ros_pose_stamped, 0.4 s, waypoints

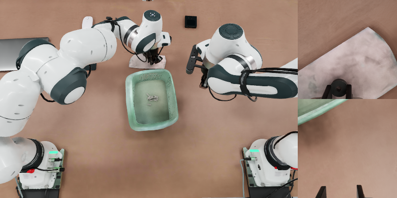R 308 -230 173, -1 0 -100, 95 -33 -1, 42. L 507 5 20, -2 1 -100, -63 -78 1, 21. Camera -94 18 1035, 35 0 -94, -1 -100 -1
right_pose: {position: {x: 0.3082, y: -0.2296, z: 0.1725}, orientation: {x: -0.814, y: -0.580, z: 0.001, w: 0.003}}
right_gripper: {position: 0.0416}
left_pose: {position: {x: 0.5068, y: 0.0053, z: 0.0196}, orientation: {x: 0.943, y: -0.333, z: -0.009, w: 0.000}}
left_gripper: {position: 0.0215}

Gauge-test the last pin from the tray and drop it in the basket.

right_pose: {position: {x: 0.3084, y: -0.2314, z: 0.1734}, orientation: {x: -0.814, y: -0.580, z: 0.001, w: 0.003}}
right_gripper: {position: 0.0418}
left_pose: {position: {x: 0.5082, y: 0.0063, z: 0.0133}, orientation: {x: 0.942, y: -0.335, z: -0.010, w: -0.002}}
left_gripper: {position: 0.0000}
